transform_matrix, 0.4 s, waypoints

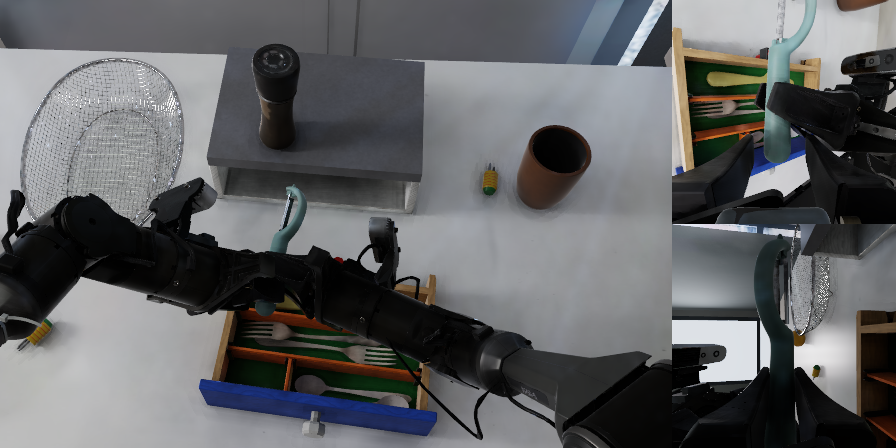R 338 66 156, 44 88 -15, -3 -16 -99, 20. L 299 80 174, 12 -64 -76, -8 -77 63, 44. Camera 5 7 861, 49 -1 -87, 2 -100 3
right matrix: 0.896 -0.027 0.443 0.338 -0.442 -0.156 0.884 0.066 0.045 -0.987 -0.151 0.156; gripper: 0.020
left matrix: 0.990 -0.076 0.119 0.299 0.017 -0.772 -0.636 0.080 0.140 0.631 -0.763 0.174; gripper: 0.044

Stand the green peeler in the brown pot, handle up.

right matrix: 0.896 -0.027 0.443 0.340 -0.442 -0.152 0.884 0.064 0.044 -0.988 -0.148 0.157; gripper: 0.000
left matrix: 0.991 -0.074 0.111 0.295 0.012 -0.776 -0.630 0.094 0.133 0.626 -0.768 0.189; gripper: 0.045
